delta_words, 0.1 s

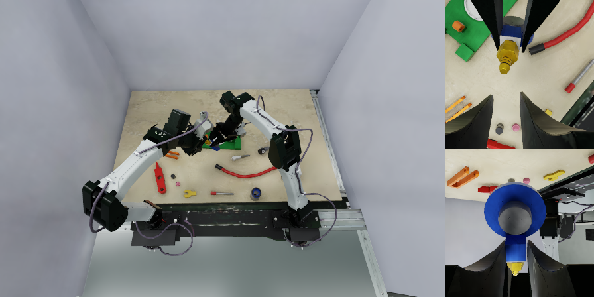R -53 798 468, -53 79 -31, 51 1 -86, 22. L -112 773 429, 51 77 38, 57 3 -82, 31. Camera 966, -1 88 48, 100 1 0

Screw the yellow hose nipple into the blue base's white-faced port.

R right 6 down 9 away 4 tipaway 2 tipright 2 close 13 L up 17 tipnear 7 ccw 13 tipright 7 open 1
